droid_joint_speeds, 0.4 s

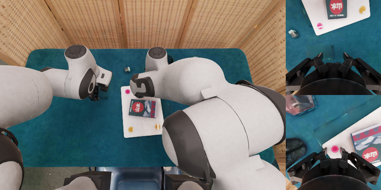R joints 23 30 -4 -122 4 152 86, 543 -65 25, 0 0 -100, -91 42 0, 50. L joints -2 8 -3 -142 1 150 50, 473 207 106, 0 0 -100, -98 18 1, 74. Camera 159 -22 860, 37 1 -93, 4 -100 0

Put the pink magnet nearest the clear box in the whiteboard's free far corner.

[-0.13, -0.38, -0.07, -0.08, -0.05, -0.30, -0.16, 0.12, 0.00, 0.00, 0.00, 0.00, 0.00, 0.00, 0.00, 0.13]
